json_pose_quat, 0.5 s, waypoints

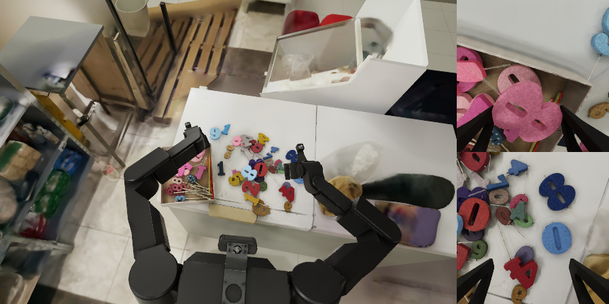R 470 -243 130, 37 10 -92, 20 -98 -2, 85. L 565 207 71, 9 2 -100, 46 -89 2, 74. Camera 6 22 1140, 46 3 -89, 8 -100 1
{"right": {"position": [0.470, -0.243, 0.130], "rotation": [0.030, -0.976, -0.098, -0.194], "gripper": 0.085}, "left": {"position": [0.565, 0.207, 0.071], "rotation": [0.000, -0.970, -0.239, -0.047], "gripper": 0.074}}

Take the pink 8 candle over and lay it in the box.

{"right": {"position": [0.474, -0.241, 0.131], "rotation": [0.014, -0.982, -0.080, -0.171], "gripper": 0.086}, "left": {"position": [0.564, 0.217, 0.035], "rotation": [0.012, -0.967, -0.251, -0.040], "gripper": 0.068}}
